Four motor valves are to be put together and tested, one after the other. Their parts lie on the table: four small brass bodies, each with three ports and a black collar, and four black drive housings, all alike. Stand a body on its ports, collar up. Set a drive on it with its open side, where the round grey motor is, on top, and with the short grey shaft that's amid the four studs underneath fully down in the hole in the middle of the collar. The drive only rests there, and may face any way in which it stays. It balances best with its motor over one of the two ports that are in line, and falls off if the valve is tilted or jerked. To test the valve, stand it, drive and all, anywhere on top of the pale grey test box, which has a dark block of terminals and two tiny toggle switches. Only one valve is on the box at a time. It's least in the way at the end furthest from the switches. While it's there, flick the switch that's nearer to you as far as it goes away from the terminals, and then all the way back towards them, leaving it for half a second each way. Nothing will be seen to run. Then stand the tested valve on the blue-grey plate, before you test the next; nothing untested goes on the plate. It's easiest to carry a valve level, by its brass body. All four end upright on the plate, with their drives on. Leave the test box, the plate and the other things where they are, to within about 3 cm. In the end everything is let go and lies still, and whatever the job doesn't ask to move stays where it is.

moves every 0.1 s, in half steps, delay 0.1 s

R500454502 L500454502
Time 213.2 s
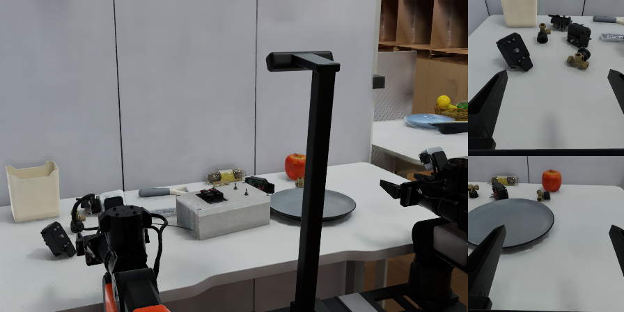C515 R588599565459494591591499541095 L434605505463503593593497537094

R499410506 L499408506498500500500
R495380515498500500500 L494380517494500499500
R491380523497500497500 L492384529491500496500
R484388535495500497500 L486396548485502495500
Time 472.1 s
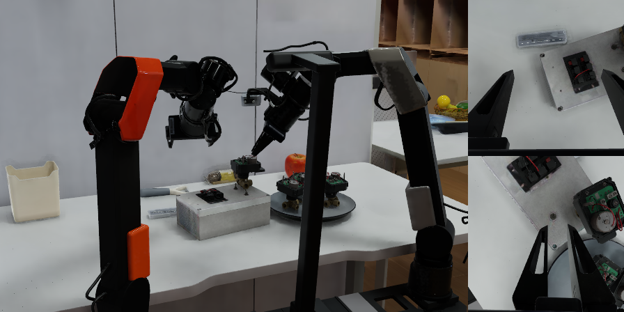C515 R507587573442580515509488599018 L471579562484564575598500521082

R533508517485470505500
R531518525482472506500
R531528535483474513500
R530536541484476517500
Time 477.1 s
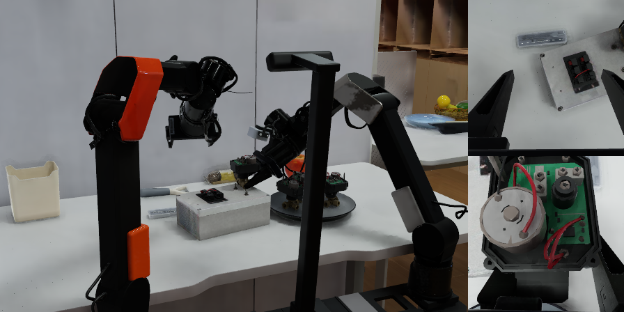C515 R500612592421553470464500593051 L471579562484564575598500521082

R500500500500500500483
R500500500500500500487
R500500500500500500487
R500500500500500500487
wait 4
R500490500
R500482502
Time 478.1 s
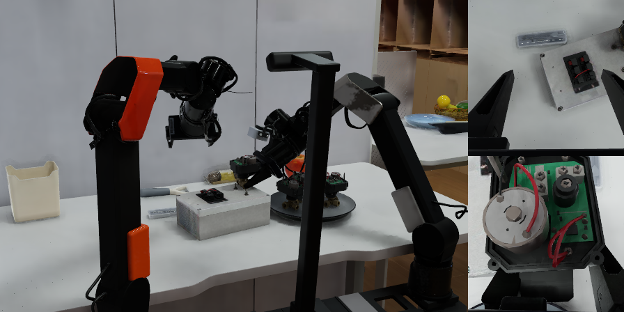C515 R500612592421553470464500593047 L471579562484564575598500521082

R502472502
R502462502
R508452502503504503490
R516444503503508505490
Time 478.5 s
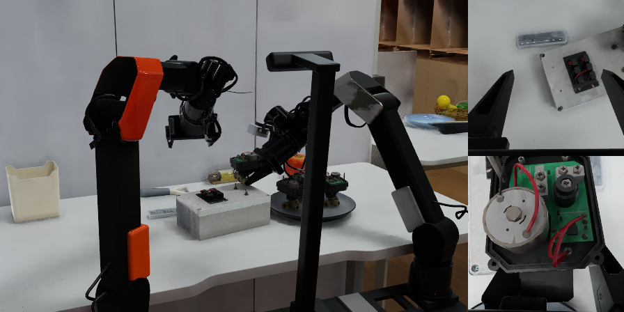C515 R501609591422554469465502594047 L471579562484564575598500521082

R529444500503510505490
R540452496502510502490
R557464492502514502490
R568470490502518502490
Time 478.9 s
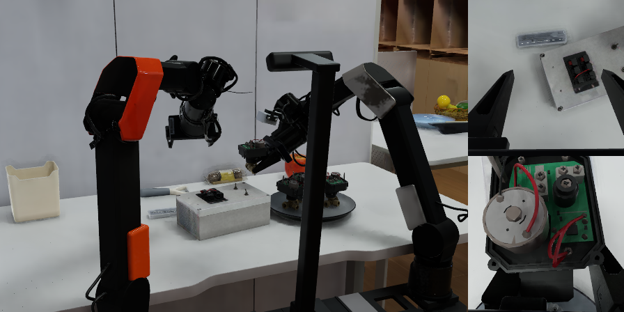C515 R505602591420554474470501595047 L471579562484564575598500521082

R549480492502512502490
R546486494503514503490
R556492496503518503490
R571498493502522502490
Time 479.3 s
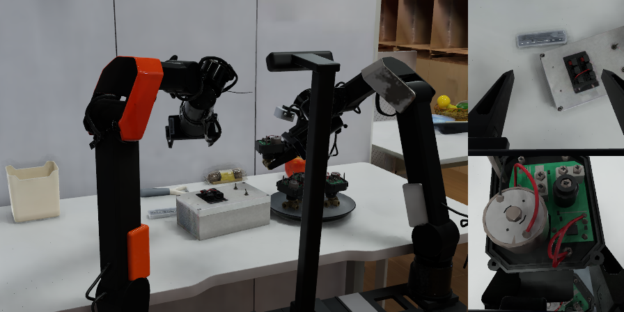C515 R517600590418554484481501598047 L471579562484564575598500521082

R568504496502524502490
R567514492502526502490
R566516488503528503490
R567516484503528503490
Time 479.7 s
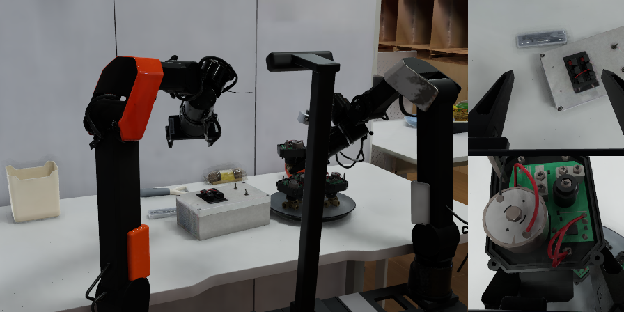C515 R530602588416554498499501600047 L471579562484564575598500521082

R567518484503526503490
R560530488502526502490
R555540491502526500490
R542546493502522500490
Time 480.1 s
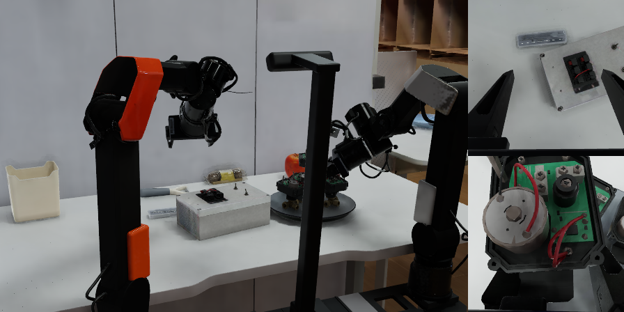C515 R542608586417554514517501599047 L471579562484564575598500521082

R529546496503518503490
R515528499503510503490
R510526500502506500490
R507524504502506500490
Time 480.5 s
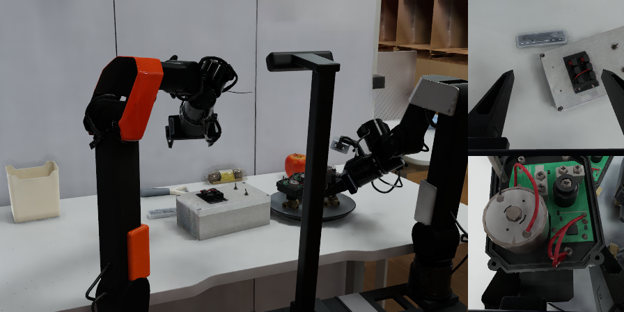C515 R548616585419554523527500596047 L471579562484564575598500521082

R505520503
R503518503
R503514507
R503514505
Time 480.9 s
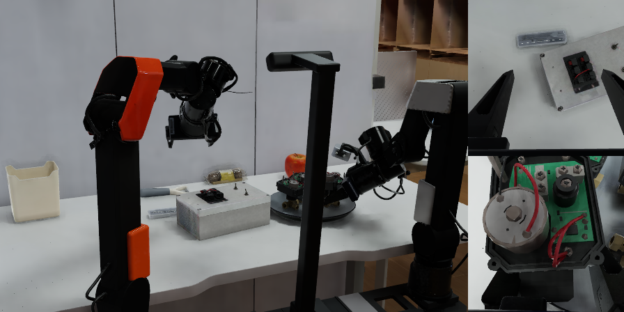C515 R549621585420554525530500595047 L471579562484564575598500521082

R502512502
R499506504
R499506504
R499508504
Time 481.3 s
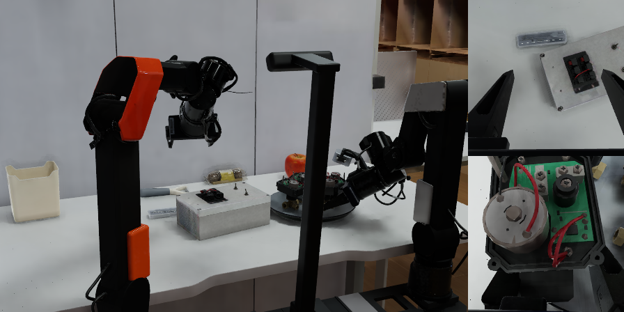C515 R549623585420555525530501595047 L471579562484564575598500521082

R499510504
R500504502
hold
R497494503
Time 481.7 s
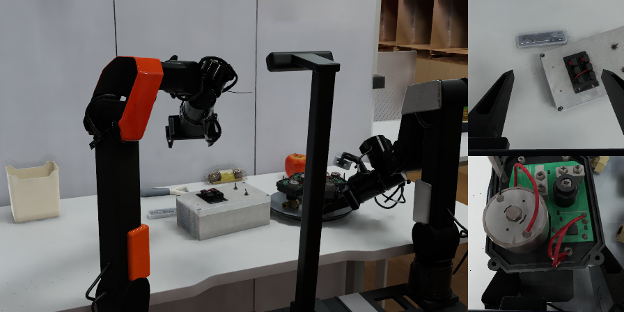C515 R550626585420555524530501595047 L471579562484564575598500521082

R497494503
R497494503
R497496503
R500496502
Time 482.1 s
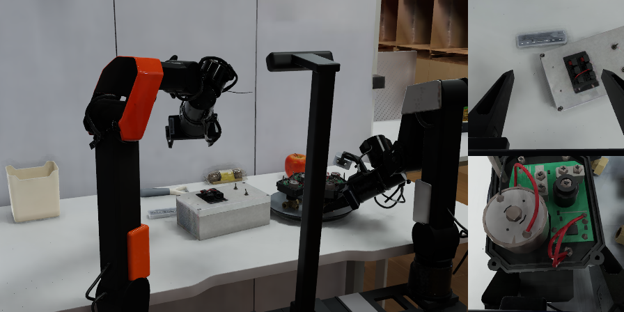C515 R550625585420554525530501595047 L471579562484564575598500521082

hold
R500502502494500501508
R500508502486500499500
R500510502484500497500
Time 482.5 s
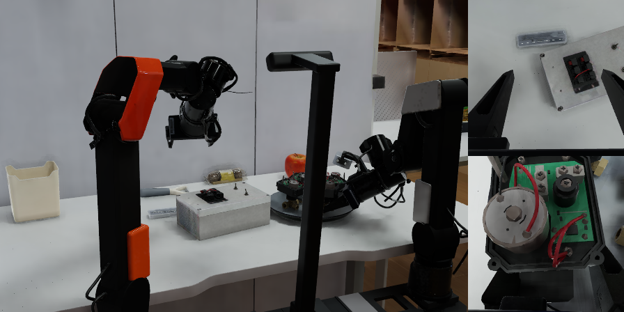C515 R549625585419554524529501596047 L471579562484564575598500521082

R500510502484500497500
R500506502492500498500
R500506502
R500506500
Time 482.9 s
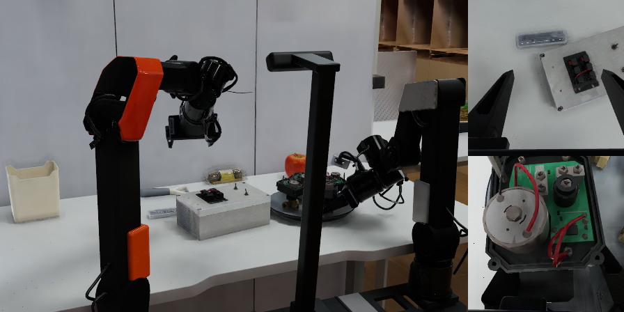C515 R549627586420557519529509595047 L471579562484564575598500521082

R500508498
R500508498
R500510498
R500510498
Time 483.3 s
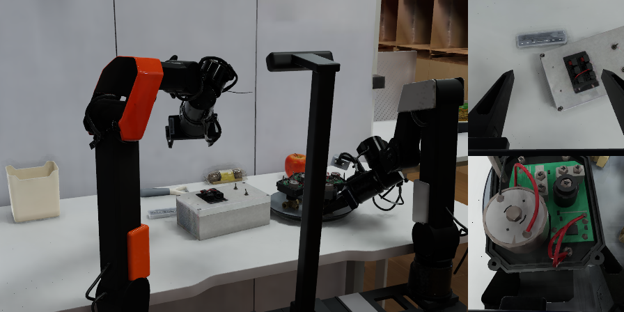C515 R549627586420557519529509595047 L471579562484564575598500521082

R502510498
R502506498498500500514
R500504498498500500511
R503506497497502497506
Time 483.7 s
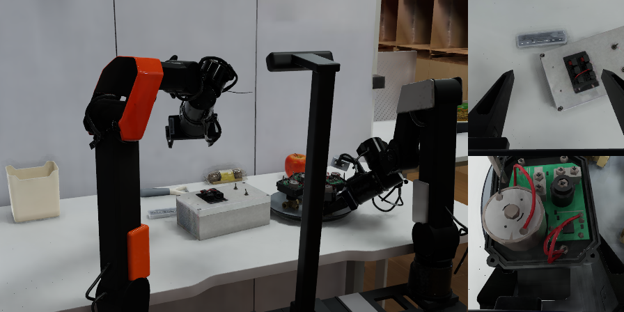C515 R549628586420556519529509595051 L471579562484564575598500521082

R503506497
R503506497
R502506498
R500504498
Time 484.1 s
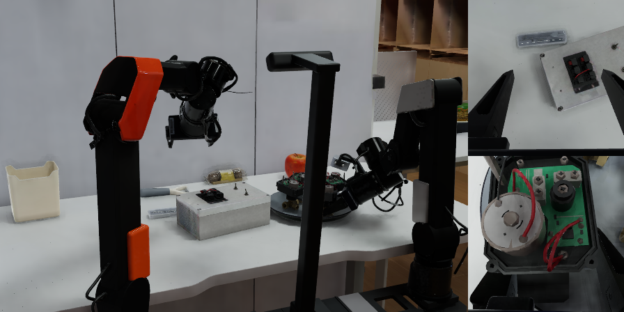C515 R549628586420557519529509595058 L471579562484564575598500521082

hold
hold
hold
R517490496
R534480493
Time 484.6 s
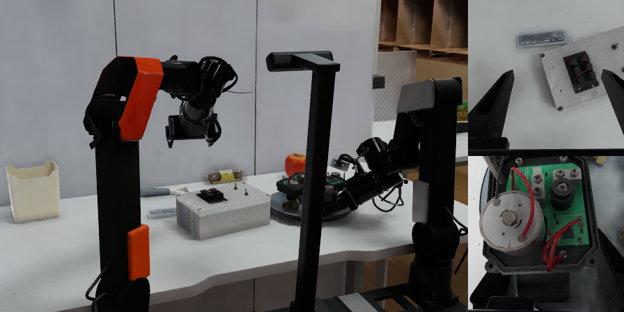C515 R550628586420557519529509595058 L471579562484564575598500521082

R546468494
R546460496
R546462487
R545464479
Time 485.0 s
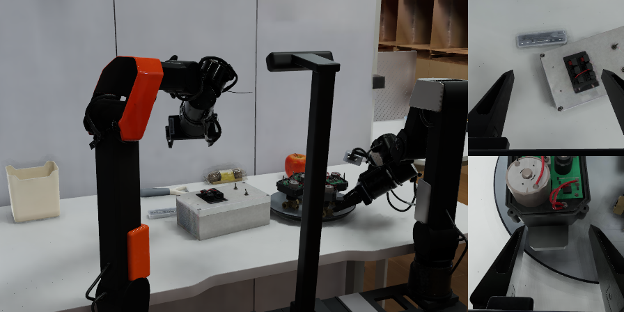C515 R558624583421558518529510595058 L471579562484564575598500521082

R539468472
R531472472
R524476476
R517480479
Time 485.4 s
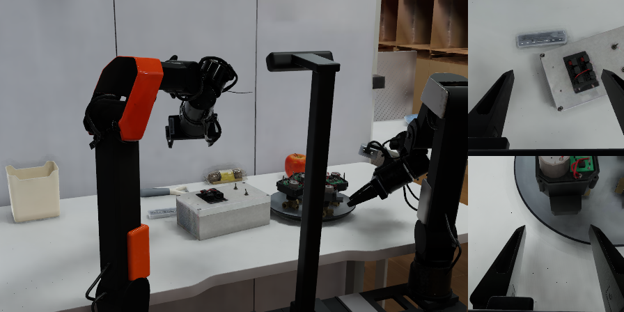C515 R564619578421558518529510595058 L471579562484564575598500521082

R512482484
R507486485
R506488489
R506490489
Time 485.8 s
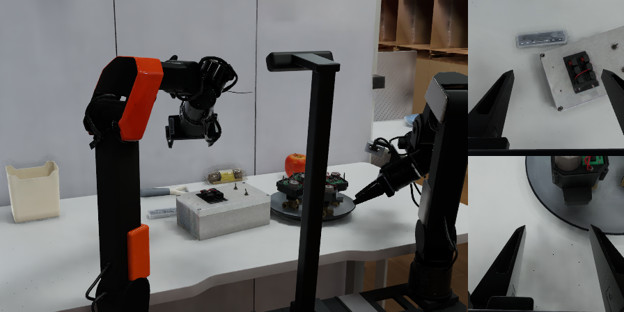C515 R567616574421558518530510595058 L471579562484564575598500521082

R506490491
R506488491
R504490493
R503494497
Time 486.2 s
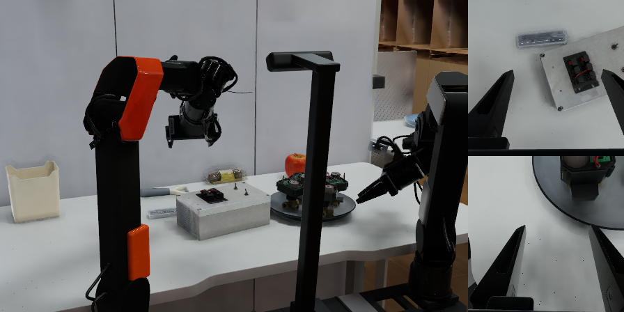C515 R568615571421558518529510595058 L471579562484564575598500521082

R500496500
R500496502
R500496502
hold
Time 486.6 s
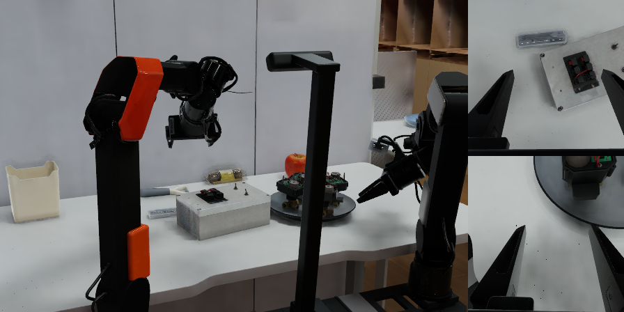C515 R568614571421558519530510595058 L471579562484564575598500521082

hold
hold
hold
hold
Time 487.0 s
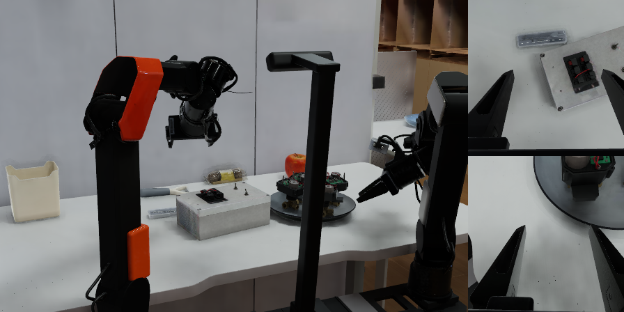C515 R568614571420558519530510595058 L471579562484564575598500521082

hold
hold
hold
hold
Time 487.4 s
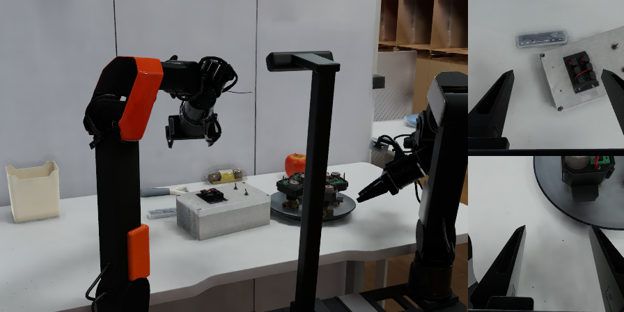C515 R568614571420557519530510595058 L471579562484564575598500521082

hold
hold
hold
hold
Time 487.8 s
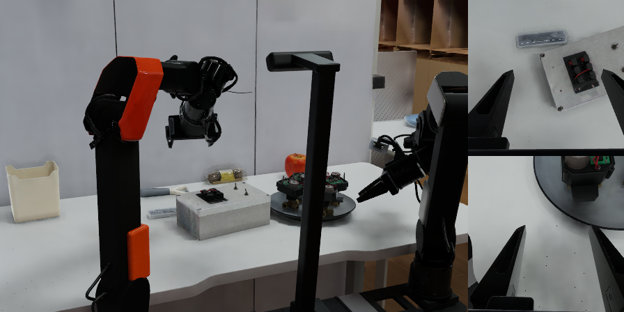C515 R568614571420557519530510595058 L471579562484564575598500521082

done
